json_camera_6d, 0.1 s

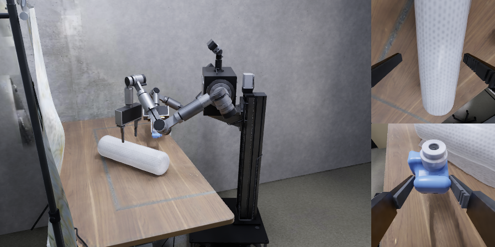R -178 46 1993, 6 85 -53, -100 3 -6, 49. L -300 73 1747, -5 92 39, 55 -29 78, 92. Base. Head 0 46. Camera 841, 0 -94 -34
{"right": {"position": [-0.178, 0.046, 1.993], "rotation": [0.041, -0.528, -0.848, -0.998, 0.027, -0.064], "gripper": 0.049}, "left": {"position": [-0.300, 0.073, 1.747], "rotation": [-0.831, -0.254, 0.495, 0.553, -0.295, 0.779], "gripper": 0.092}, "base": [0.000, 0.000, 0.000], "head": [0.000, 0.797]}

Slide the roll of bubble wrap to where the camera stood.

{"right": {"position": [-0.179, 0.055, 1.996], "rotation": [0.041, -0.528, -0.848, -0.998, 0.027, -0.065], "gripper": 0.006}, "left": {"position": [-0.300, 0.068, 1.736], "rotation": [-0.831, -0.254, 0.495, 0.553, -0.295, 0.779], "gripper": 0.092}, "base": [0.000, 0.000, 0.000], "head": [0.000, 0.796]}
